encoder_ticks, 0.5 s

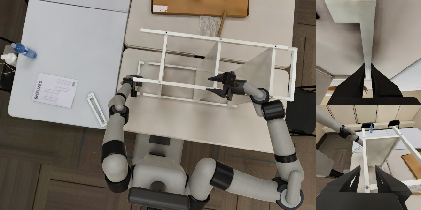R joints -31 93 -6 -129 70 18 -66, 407 -146 560, 7 86 -51, 100 -8 -1, 40. L joints -44 11 -83 -23 -85 -20 -3, 494 232 22, 34 -1 -94, -2 100 -1, 14. Camera 227 38 1309, 8 2 -100, 15 -99 0
1697,3101,1985,585,2845,2257,1292,40,1550,2178,1107,1782,1079,1822,2010,14

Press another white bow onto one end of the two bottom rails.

1724,3014,2036,566,2798,2313,1269,40,1545,2172,1112,1787,1074,1817,2008,0
